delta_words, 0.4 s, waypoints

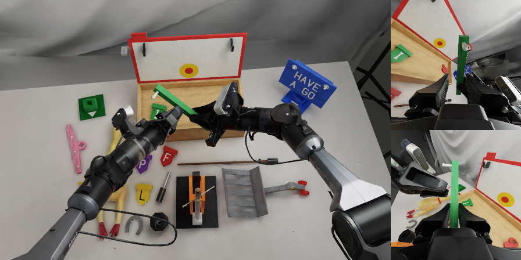R 1 669 360, -89 37 28, 36 16 92, 16. L -55 652 351, 55 29 78, 52 -85 -5, 35. Camera 899, 0 90 43, 100 0 0

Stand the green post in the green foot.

R close 16 L right 17 down 2 away 22 tipaway 1 tipleft 1 open 1
